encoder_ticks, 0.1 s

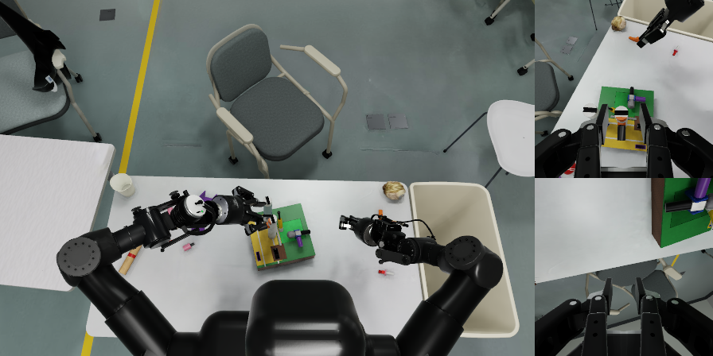R joints 89 -41 -40 96 -38 -9 -10, 420 -210 190, 52 29 -81, -9 95 29, 29. L joints -106 46 10 -105 -96 31 14, 370 60 372, 27 -64 -72, -93 -38 -1, 37. Camera 28 29 1372, 41 3 -91, 6 -100 0
3060,1581,1587,3135,1620,1941,1936,29,837,2571,2162,856,961,2401,2207,37

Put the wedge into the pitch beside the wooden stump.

3010,1588,1566,3101,1590,1885,1940,29,835,2573,2164,857,961,2405,2205,37
